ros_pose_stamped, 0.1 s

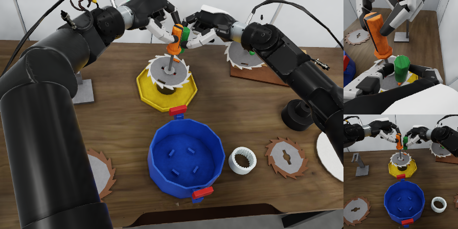R 648 -19 166, -15 84 -52, 99 15 -4, 23, tips -5 121 182, -4 162 178, -14 122 115, -33 124 111, -52 127 109. L 607 12 229, -26 -78 -57, 91 -39 11, 24, tips 9 122 179, 8 164 176, 17 124 114, 36 124 110, 55 128 108. Camera 84 181 724, 50 -20 -84, -16 -98 14
right_pose: {position: {x: 0.6485, y: -0.0188, z: 0.1661}, orientation: {x: -0.574, y: -0.656, z: -0.307, w: 0.382}}
right_gripper: {position: 0.0227}
right_thumb: {thumb_x: -0.0053, thumb_y: 0.1211, thumb_z: 0.1816}
right_index: {index_x: -0.0045, index_y: 0.1622, index_z: 0.1775}
right_middle: {middle_x: -0.0142, middle_y: 0.1221, middle_z: 0.1148}
right_ring: {ring_x: -0.0333, ring_y: 0.1239, ring_z: 0.1111}
right_little: {little_x: -0.0521, little_y: 0.1273, little_z: 0.1087}
left_pose: {position: {x: 0.6070, y: 0.0124, z: 0.2288}, orientation: {x: 0.752, y: 0.467, z: -0.360, w: 0.296}}
left_gripper: {position: 0.0242}
left_thumb: {thumb_x: 0.0094, thumb_y: 0.1216, thumb_z: 0.1790}
left_index: {index_x: 0.0075, index_y: 0.1645, index_z: 0.1759}
left_middle: {middle_x: 0.0172, middle_y: 0.1237, middle_z: 0.1144}
left_ring: {ring_x: 0.0356, ring_y: 0.1241, ring_z: 0.1103}
left_little: {little_x: 0.0550, little_y: 0.1279, little_z: 0.1081}

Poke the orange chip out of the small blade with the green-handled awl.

right_pose: {position: {x: 0.6477, y: -0.0184, z: 0.1632}, orientation: {x: -0.574, y: -0.657, z: -0.305, w: 0.382}}
right_gripper: {position: 0.0000}
right_thumb: {thumb_x: -0.0053, thumb_y: 0.1209, thumb_z: 0.1817}
right_index: {index_x: -0.0045, index_y: 0.1625, index_z: 0.1777}
right_middle: {middle_x: -0.0141, middle_y: 0.1221, middle_z: 0.1147}
left_pose: {position: {x: 0.6070, y: 0.0125, z: 0.2287}, orientation: {x: 0.752, y: 0.467, z: -0.360, w: 0.297}}
left_gripper: {position: 0.0000}
left_thumb: {thumb_x: 0.0094, thumb_y: 0.1209, thumb_z: 0.1793}
left_index: {index_x: 0.0075, index_y: 0.1637, index_z: 0.1756}
left_little: {little_x: 0.0550, little_y: 0.1279, little_z: 0.1080}
